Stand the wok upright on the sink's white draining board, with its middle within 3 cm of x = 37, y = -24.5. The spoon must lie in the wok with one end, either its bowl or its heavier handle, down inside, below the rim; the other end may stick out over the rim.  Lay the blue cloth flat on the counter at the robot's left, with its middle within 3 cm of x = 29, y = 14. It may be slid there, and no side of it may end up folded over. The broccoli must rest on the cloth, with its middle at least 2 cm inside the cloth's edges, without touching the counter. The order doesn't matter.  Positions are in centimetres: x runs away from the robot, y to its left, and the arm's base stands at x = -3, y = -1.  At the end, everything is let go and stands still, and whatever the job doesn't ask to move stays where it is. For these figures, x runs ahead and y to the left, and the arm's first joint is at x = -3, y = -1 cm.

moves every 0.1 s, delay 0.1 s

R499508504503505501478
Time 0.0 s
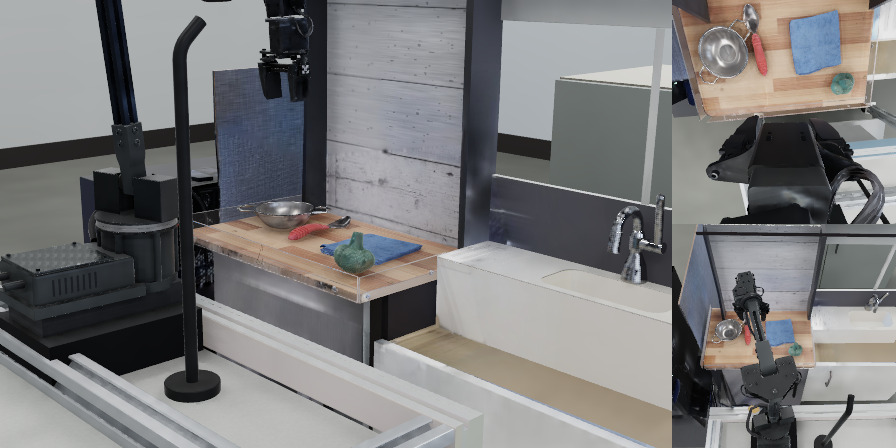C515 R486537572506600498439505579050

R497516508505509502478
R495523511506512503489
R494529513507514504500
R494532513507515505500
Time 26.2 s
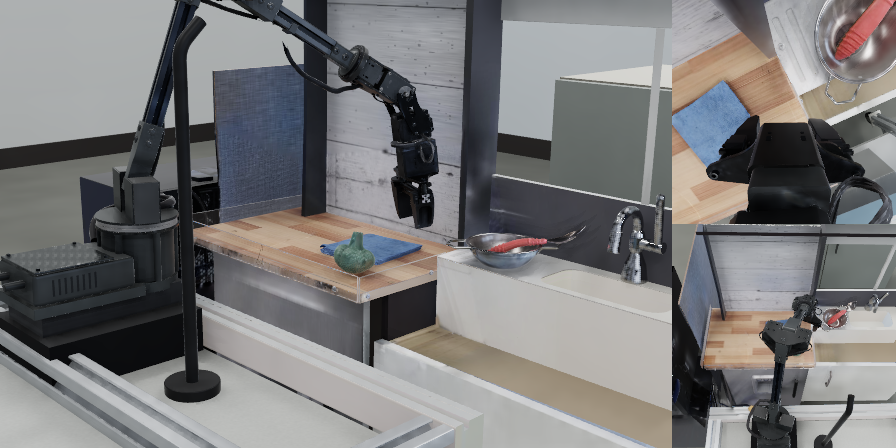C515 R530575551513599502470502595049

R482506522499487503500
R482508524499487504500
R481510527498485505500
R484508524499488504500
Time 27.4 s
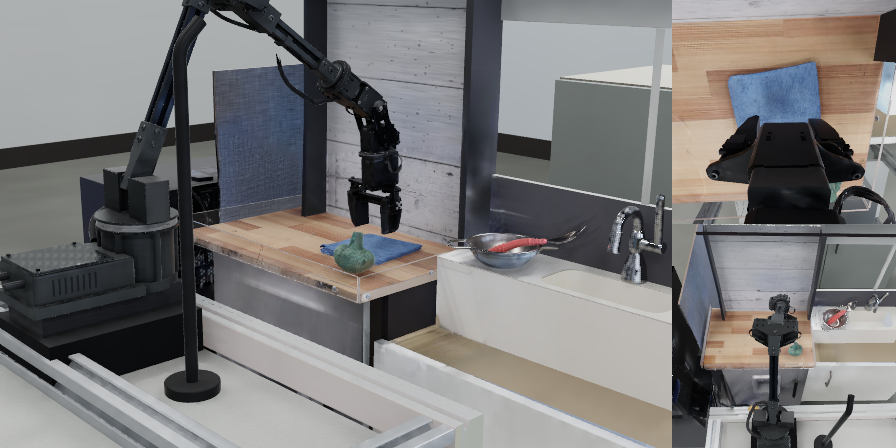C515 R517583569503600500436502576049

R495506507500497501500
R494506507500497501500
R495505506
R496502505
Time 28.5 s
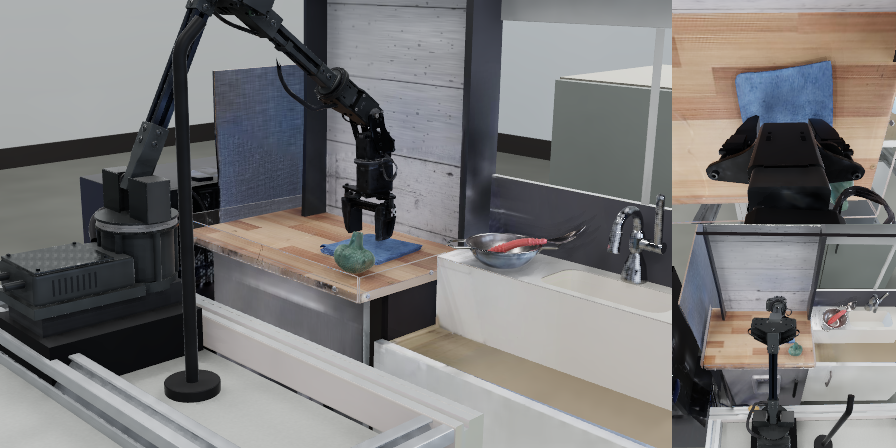C515 R515585571501600499434502575049

hold
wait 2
R500505500
R501512500
R499516500
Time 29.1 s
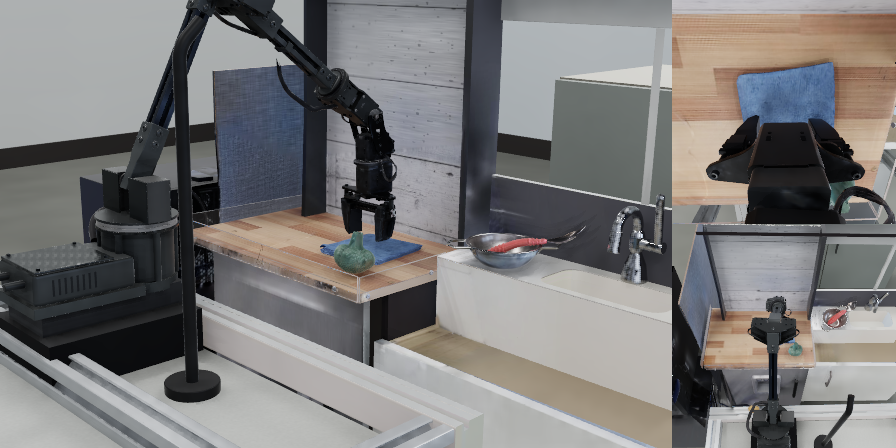C515 R515586572502600500433501574049

R499516500
R497511501
R494506503
R484505510
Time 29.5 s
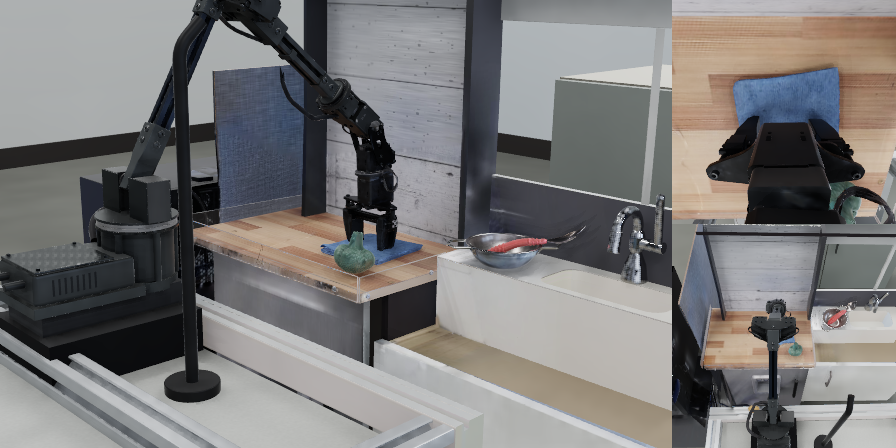C515 R516590573503600501433501574049

R474505516
R465505520
R461505521498498502500
R470505515498497502500
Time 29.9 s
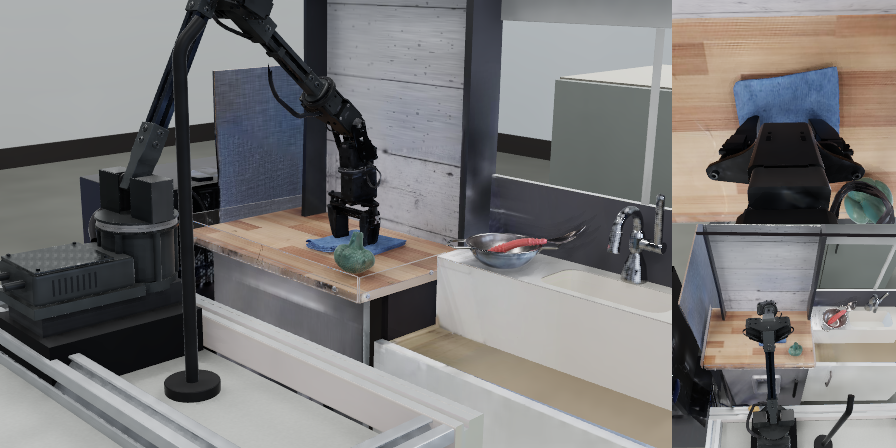C515 R509590579504600503434501576049

R470504514498497501500
R466505516
R471505513
R470506513498498502500
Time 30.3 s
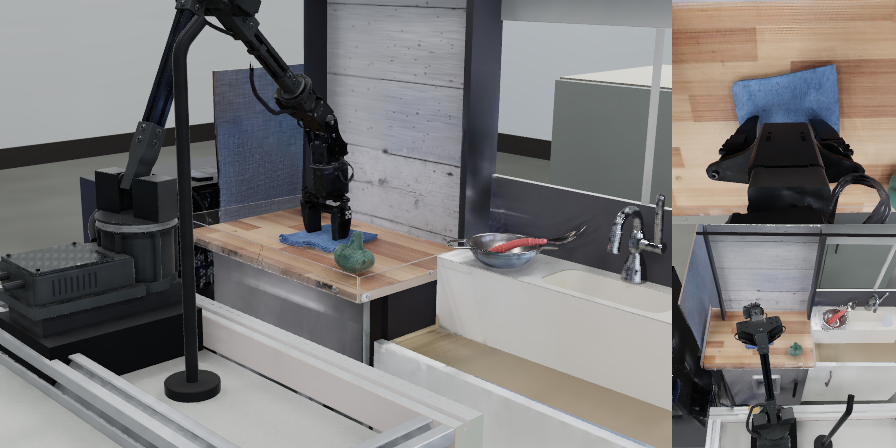C515 R499590586504600503434501575049

R467506515
R472506512
R473507511498497501500
R475506510
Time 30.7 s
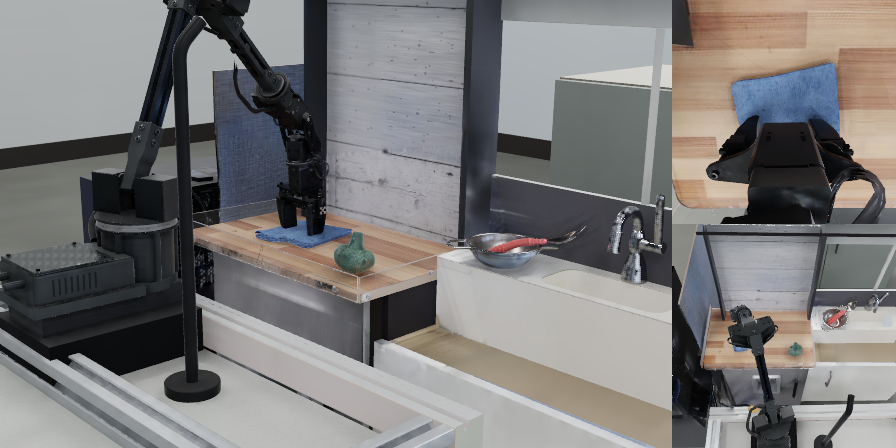C515 R490590592503600503433500575049

R475506510
R478505509
R485506504
R488506502
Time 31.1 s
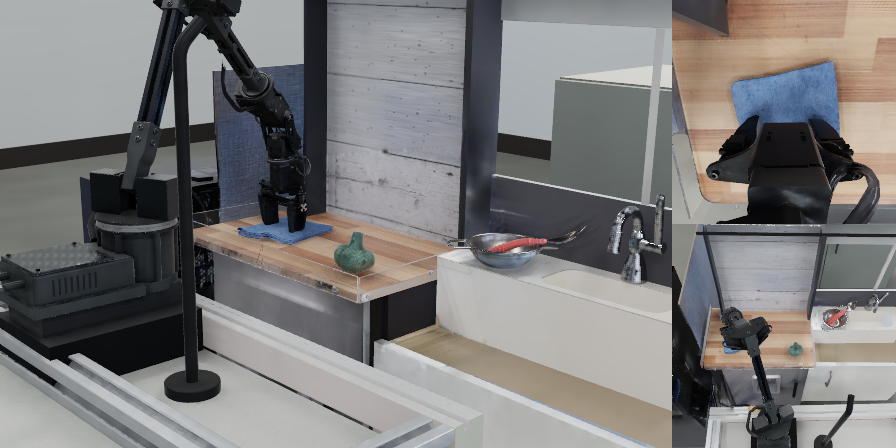C515 R483589597503600504432499574049

R489506502
R489506503
R489507502
R489507502
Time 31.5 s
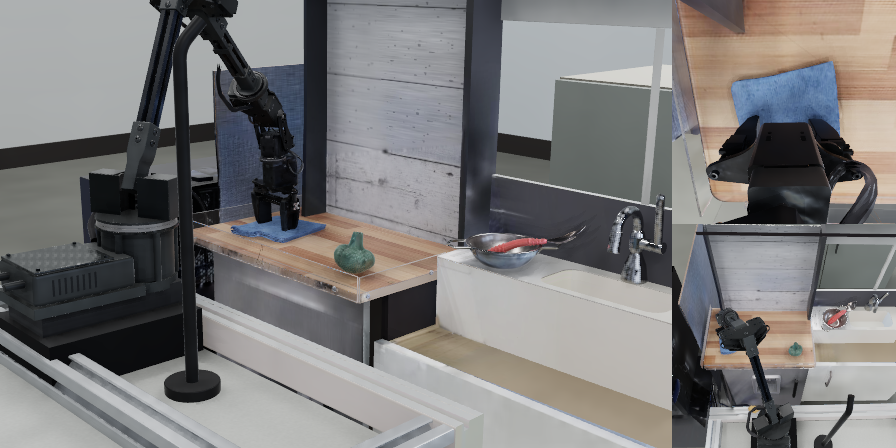C515 R480589599503600505432499574049

R489507501
R490506501
R493507499
R495507497
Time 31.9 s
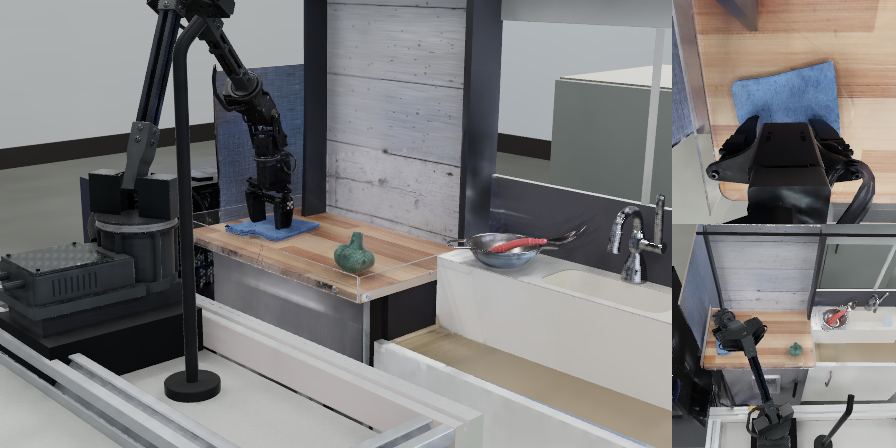C515 R478589601503600505432498574049

R496507497
R496507497
R500500500500500500500
R500500500
hold
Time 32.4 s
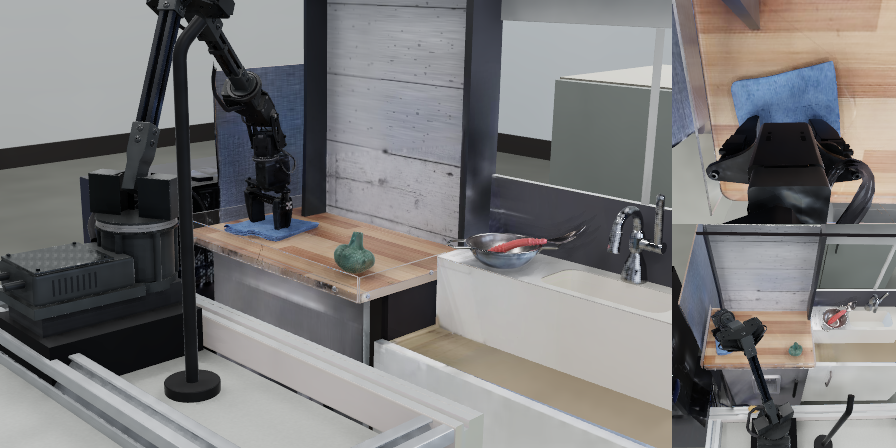C515 R478590601503600505432498574049

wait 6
R501489498
R502478496
R509474487500497500490
R518473480502494499490
R524473475502494499495
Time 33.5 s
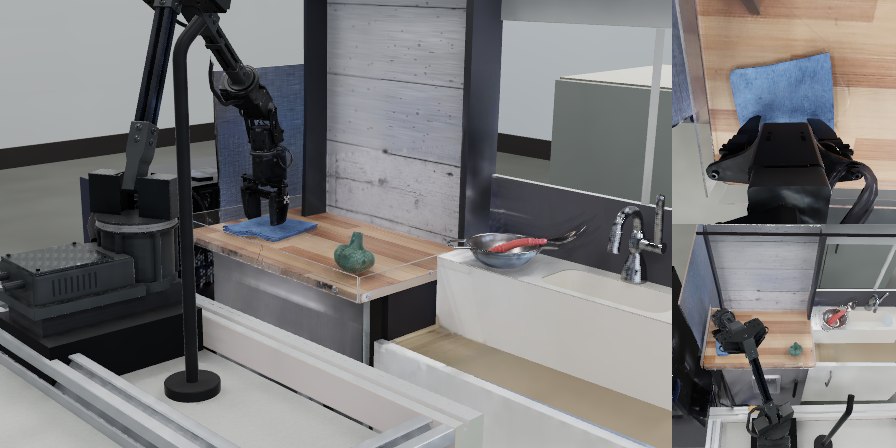C515 R477585596502600502426500567041

R521480483
R522483482503499499500
R523483475502495499500
R527481470502496499500
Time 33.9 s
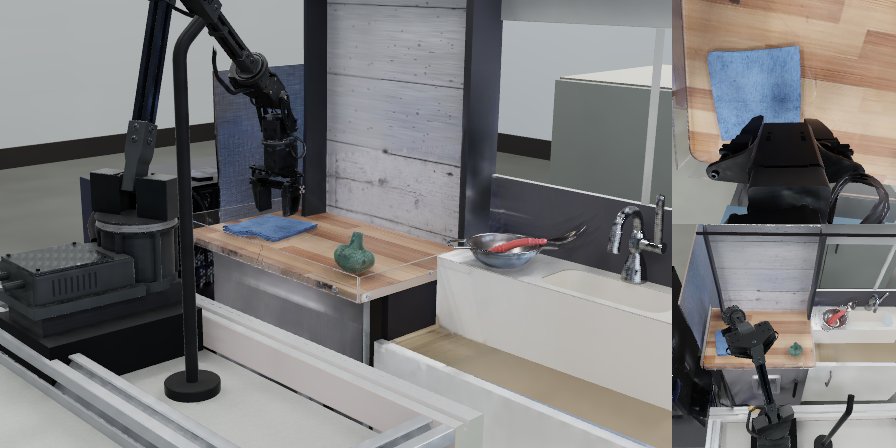C515 R484581587502600501420501560040

R522484480502499499500
R522486479502499499500
R524487473501495499500
R528485467501496499500
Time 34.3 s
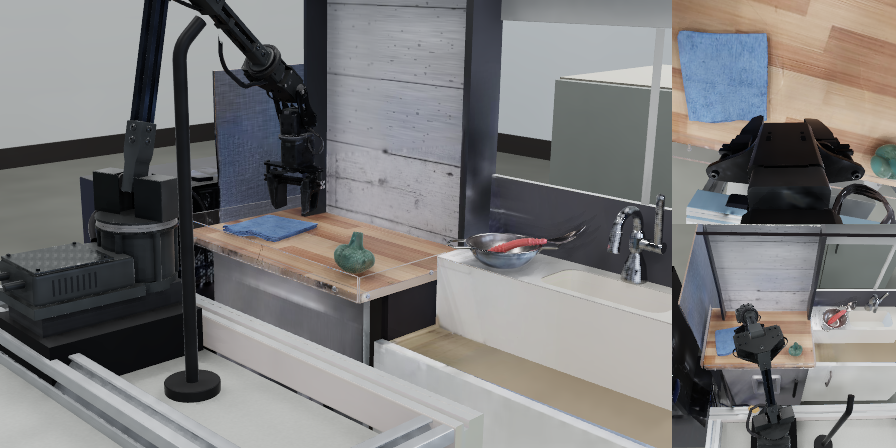C515 R490578578501600501415501552040

R522487476
R522489476502499498500
R523490471501494498500
R527489466501496499500
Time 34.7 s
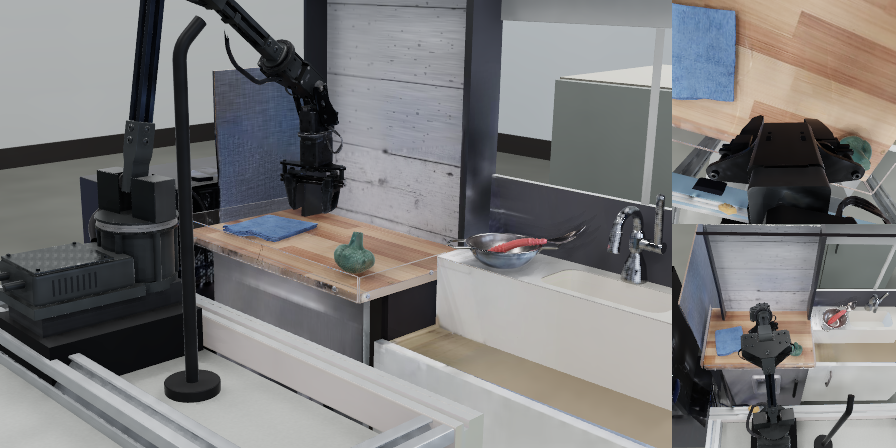C515 R497576570501600500411501545040

R521490476
R520491476501500498500
R520492475501496498500
R519492474501498498500
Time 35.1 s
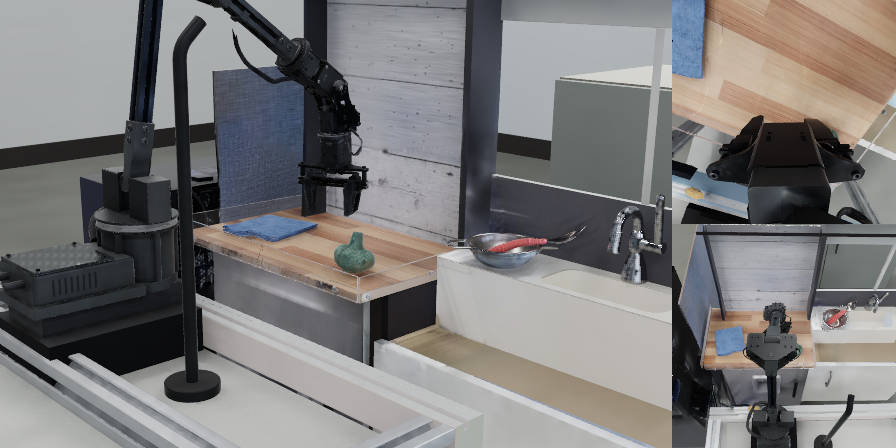C515 R504575561502600500407501537040

R516492477501499498500
R514492481
R511493486501501499500
R510495489
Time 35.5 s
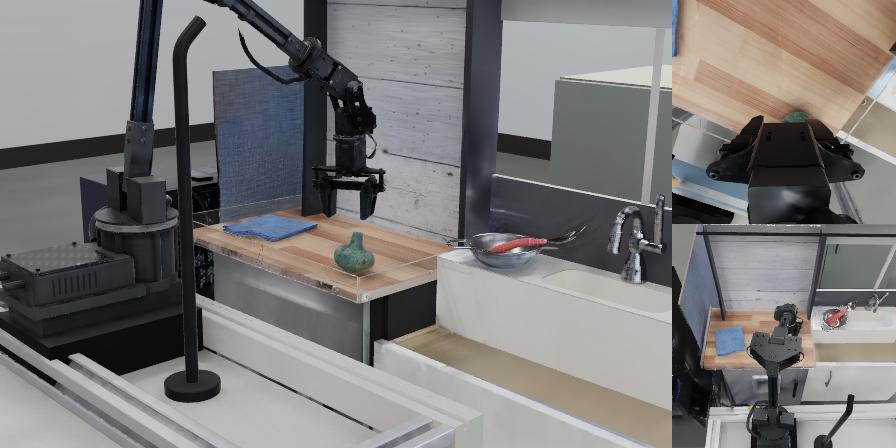C515 R508574554502600500406502533040

R509497491501500498500
R508499491
R509498492
R508499491501501498500
